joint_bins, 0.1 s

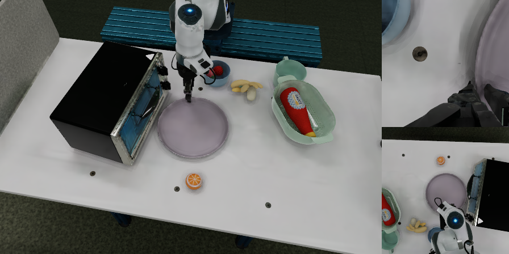R joints -18 19 9 -152 -26 169 -79, 394 -27 26, -1 0 -100, 100 9 -1, 11. Camera 1101 99 918, -54 -9 -84, -16 99 -1

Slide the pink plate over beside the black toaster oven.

128 128 128 128 128 129 127 0
